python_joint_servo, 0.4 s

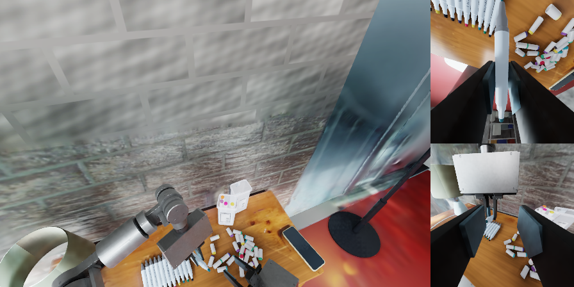R joints 70 -95 49 85 -52 7 -146, 266 -49 247, 66 72 -21, 74 -67 0, 38. L joints -107 -112 139 -78 -17 101 -101, 320 60 173, -19 -24 -95, 70 -71 3, 14. Torso joints 148. Base. Camera 71 0 879, 75 0 -66, 0 -100 0
right.servo_j([1.215, -1.652, 0.854, 1.475, -0.908, 0.117, -2.552])
right.gripper.move(0.038)
left.servo_j([-1.873, -1.953, 2.434, -1.357, -0.302, 1.755, -1.765])
left.gripper.move(0.014)
torso.move(0.148)
base.move(0.000, 0.000, 0.000)

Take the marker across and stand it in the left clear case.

right.servo_j([1.174, -1.798, 1.002, 1.289, -0.943, 0.397, -2.697])
right.gripper.move(0.036)
left.servo_j([-1.893, -1.940, 2.367, -1.454, -0.449, 1.827, -1.873])
left.gripper.move(0.009)
